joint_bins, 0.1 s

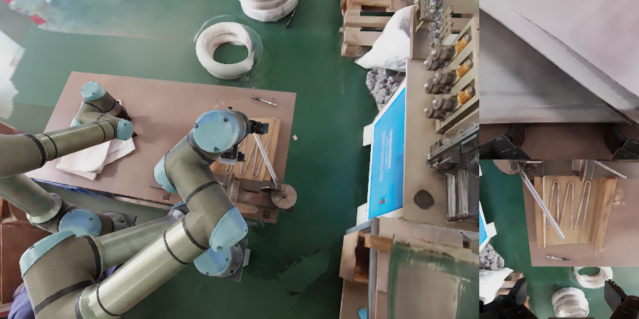R joints 45 -128 112 -95 -69 -42, 372 -288 421, 48 2 -88, -3 100 1, 88. L joints 83 -73 125 -142 -91 49, 472 313 4, 0 0 -100, 82 57 0, 87. Camera 40 -428 1130, 30 17 -94, 20 -97 -11

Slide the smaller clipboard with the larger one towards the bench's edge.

128 128 128 128 128 128 255 130 128 129 128 128 130 254
